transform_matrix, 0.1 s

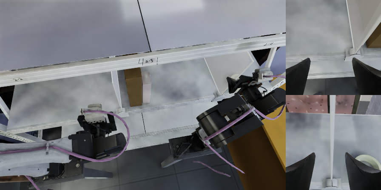R 226 -520 174, 100 2 -5, 2 -100 2, 54. L 162 84 144, 95 -4 -32, -5 -100 0, 74. Camera -98 -46 808, 44 -8 -90, -18 -98 0
right matrix: 0.051 0.021 0.998 0.226 0.020 -1.000 0.020 -0.520 0.999 0.019 -0.051 0.174; gripper: 0.054
left matrix: 0.318 -0.047 0.947 0.162 -0.017 -0.999 -0.044 0.084 0.948 -0.002 -0.318 0.144; gripper: 0.074

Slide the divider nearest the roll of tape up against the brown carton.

right matrix: 0.058 -0.006 0.998 0.233 -0.019 -1.000 -0.005 -0.525 0.998 -0.019 -0.058 0.169; gripper: 0.053
left matrix: 0.320 -0.048 0.946 0.162 -0.017 -0.999 -0.045 0.084 0.947 -0.002 -0.320 0.144; gripper: 0.073
